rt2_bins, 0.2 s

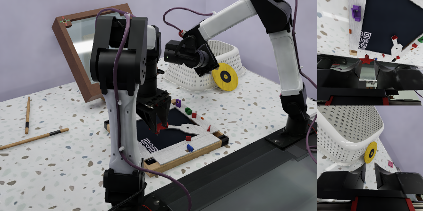R 355 -270 110, 47 -80 -38, -55 -60 58, 29. L 174 98 103, 1 -2 -100, 28 -96 3, 40. Camera -515 570 654, 71 -49 -51, -57 -82 0

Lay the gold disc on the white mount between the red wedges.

0 131 129 112 127 129 121 166 128 128 128 128 128 128 255
